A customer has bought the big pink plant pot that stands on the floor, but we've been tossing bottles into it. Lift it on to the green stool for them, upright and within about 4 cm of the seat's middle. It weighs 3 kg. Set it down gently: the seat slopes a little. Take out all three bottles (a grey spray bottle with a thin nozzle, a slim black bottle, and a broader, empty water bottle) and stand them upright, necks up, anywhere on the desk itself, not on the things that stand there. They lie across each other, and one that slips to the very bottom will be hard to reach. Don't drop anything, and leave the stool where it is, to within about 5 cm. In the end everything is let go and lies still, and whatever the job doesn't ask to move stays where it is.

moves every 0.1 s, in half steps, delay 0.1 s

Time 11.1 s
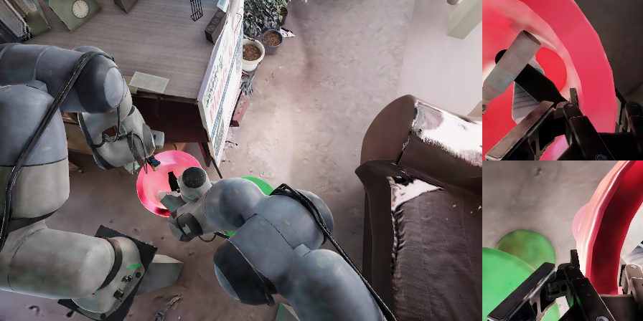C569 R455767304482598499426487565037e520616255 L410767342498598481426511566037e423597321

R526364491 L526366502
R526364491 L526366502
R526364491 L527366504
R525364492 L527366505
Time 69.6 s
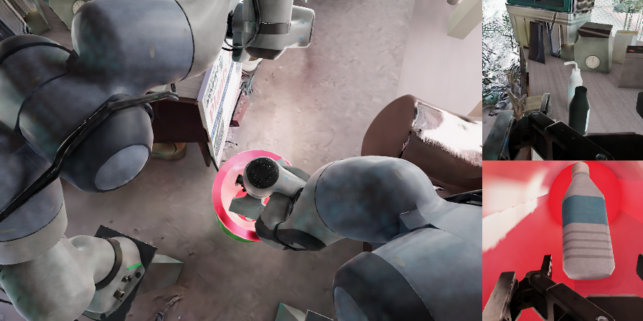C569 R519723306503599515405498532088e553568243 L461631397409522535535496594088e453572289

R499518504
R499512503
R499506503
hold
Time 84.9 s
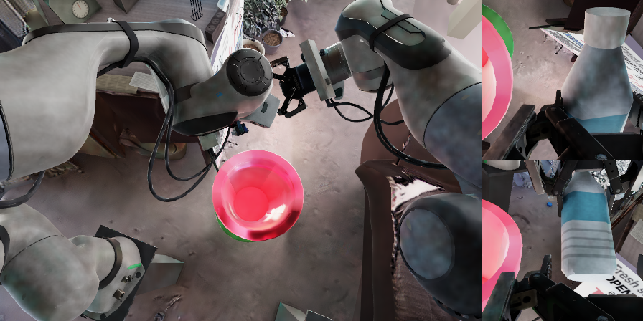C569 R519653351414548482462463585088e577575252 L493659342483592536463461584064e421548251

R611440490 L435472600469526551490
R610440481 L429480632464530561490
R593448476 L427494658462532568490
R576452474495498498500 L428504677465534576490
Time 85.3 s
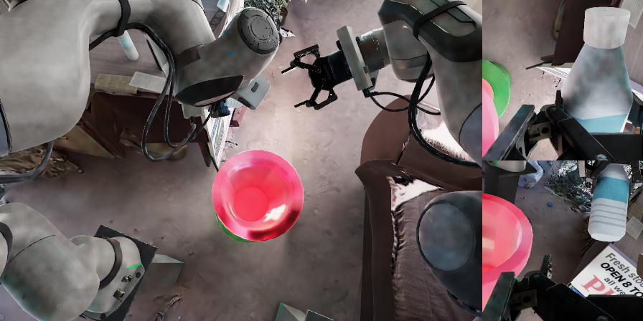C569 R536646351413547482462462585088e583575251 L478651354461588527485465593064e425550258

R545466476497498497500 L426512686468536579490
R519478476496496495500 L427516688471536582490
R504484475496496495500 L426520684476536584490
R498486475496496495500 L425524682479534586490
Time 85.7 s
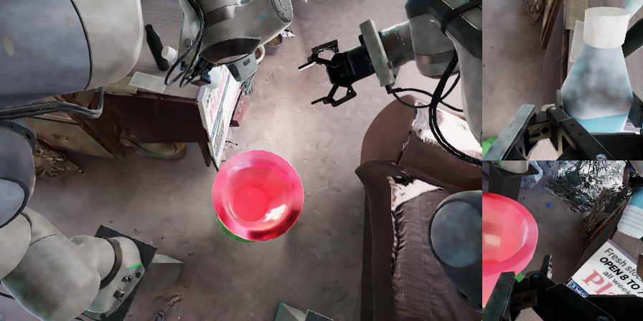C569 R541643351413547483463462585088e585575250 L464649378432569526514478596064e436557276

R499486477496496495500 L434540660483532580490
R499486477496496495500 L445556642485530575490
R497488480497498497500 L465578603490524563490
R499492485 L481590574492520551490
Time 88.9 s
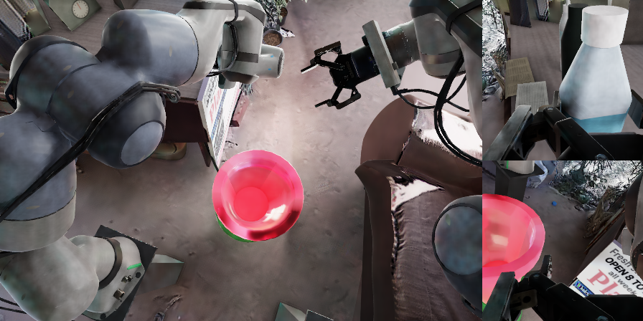C569 R545642347414548482461463585088e585572247 L453669404413530540542500591082e453580298

R606492402 L511484488500496500507
R594490404 L530464481
R558494423497496497500 L550450472
R525498443496494495500 L565444461
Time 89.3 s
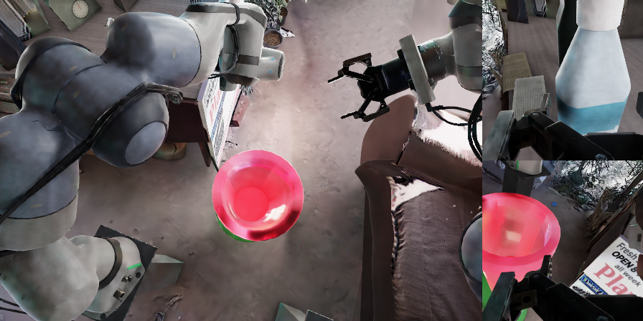C569 R561641338413547484464462585088e589569243 L456670404414531540542500591088e455581298

R503502459496492495500 L571434454
R497504465494492496500 L573428454
R498504469494492496500 L564410457
R500504470494494496500 L556396460496496501500
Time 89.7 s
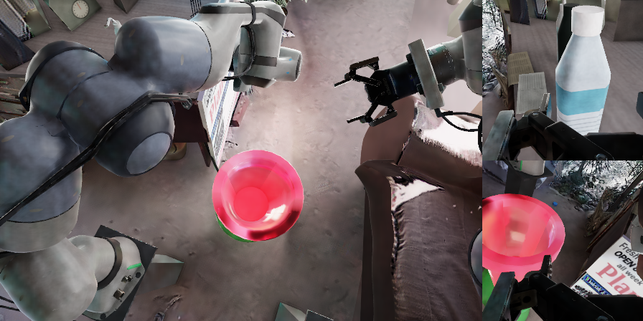C569 R561641336413547483463462585088e589568241 L467663399414530541542498591088e457580295

R500502477497496497500 L541396465494496502500
R500498483 L531402468494496500500
R501496489 L516428473494496500500
R502496495 L505452477496496499500
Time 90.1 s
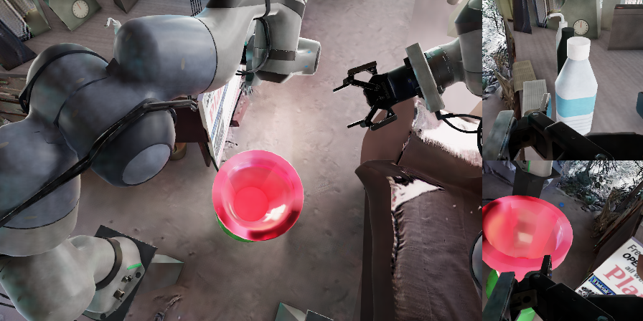C569 R561642333415548481461464585088e588567240 L473651397413529541542498591088e458579293

R504498499 L497472480494496502500
R504500501 L494480481494496502500
R503502503 L494480481494496502500
L495482480494496502500
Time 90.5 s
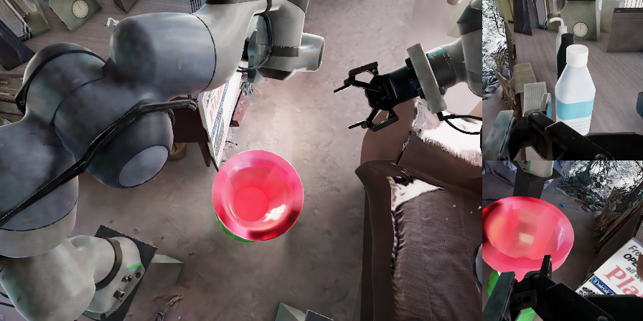C569 R561641333414548481461464585088e588567239 L473650396413529540542498591088e458578292

L497482484
R499502503 L500482487
R499502504 L502486493
R499502504 L501492496
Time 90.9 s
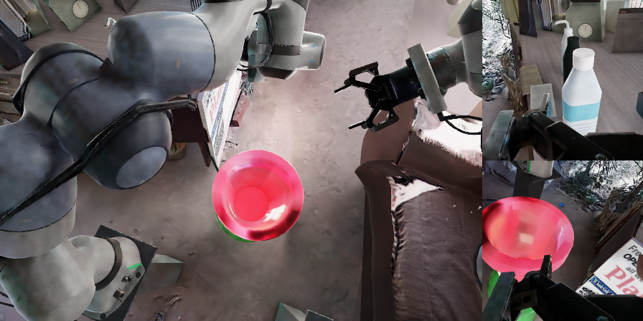C569 R561641333414548481461464585088e588567239 L473648394413530538540500592088e458577291

R499502504
R499502504 L498504501
R499502504 L498506501
R499502504 L498506501
R499502504 L498506501
R499502504 L498504501
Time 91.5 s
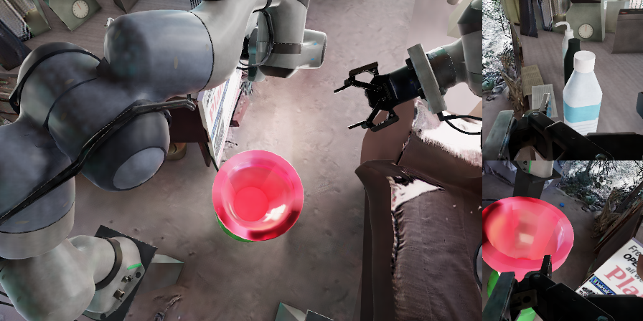C569 R561641333414548481461464585088e589567239 L473647394413530538540501592088e458577291

R499502504
R499502504
R499502504
R499502504
hold
R501500504
R501498504
R501498504
hold
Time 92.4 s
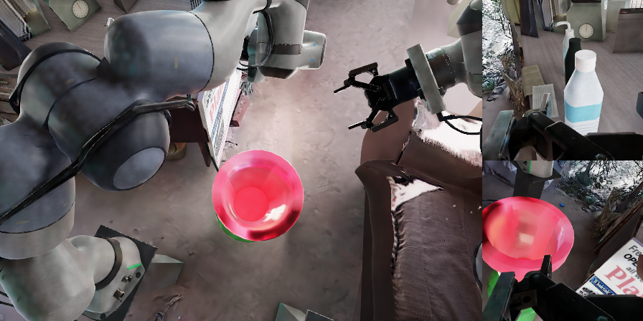C569 R561641333414548481461464585088e589567239 L473648394412530538540501592088e458577291

hold
hold
hold
hold
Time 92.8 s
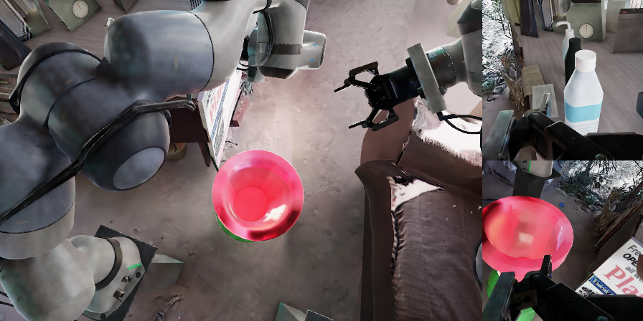C569 R561641333414548481461464585088e589567240 L473648394412530538540501592088e458577291

hold
hold
hold
hold
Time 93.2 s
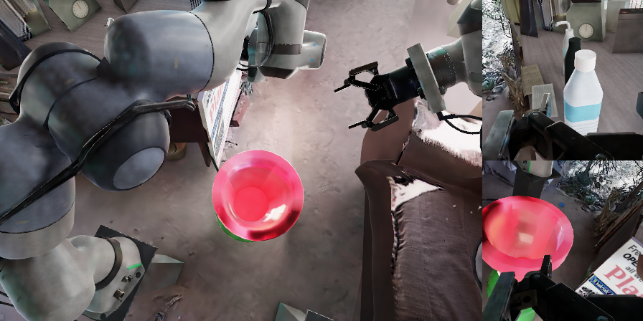C569 R561641333414548481461464585088e589567240 L473648394413530538540500592088e458577291

hold
hold
hold
hold
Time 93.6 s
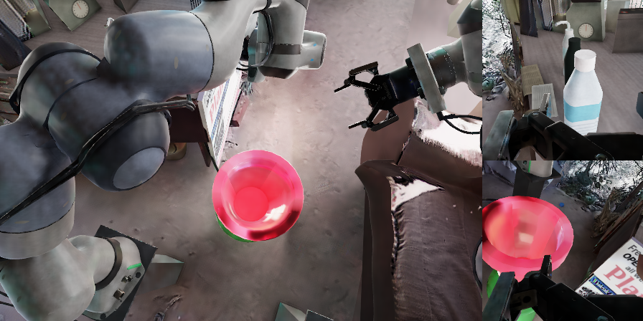C569 R561641333414548481461464585088e589567240 L473648394413530538540500592088e458577291

hold
hold
hold
hold
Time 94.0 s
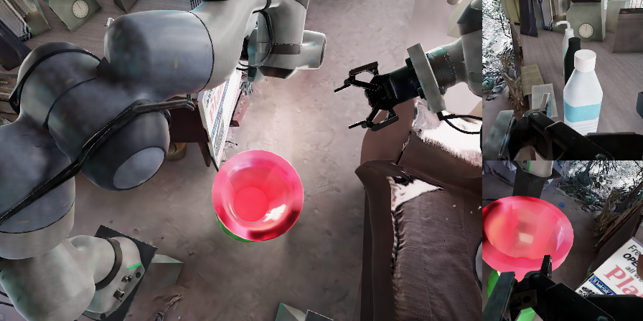C569 R561641333414548481461464585088e589567240 L473648394413530538540500592088e458577291

done
